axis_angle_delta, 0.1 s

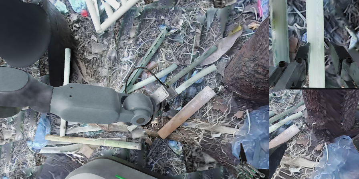R 292 -330 210, 76 23 -60, 27 -96 -3, 101. L 364 -21 15, 22 -19 -96, -63 -78 1, 29. Camera 334 -112 851, 4 30 -95, 25 -92 -28

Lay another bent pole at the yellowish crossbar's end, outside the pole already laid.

left position: -0.1 0.4 0.7; rotation: 0.69 -0.05 0.72 0.7; gripper: 0.0
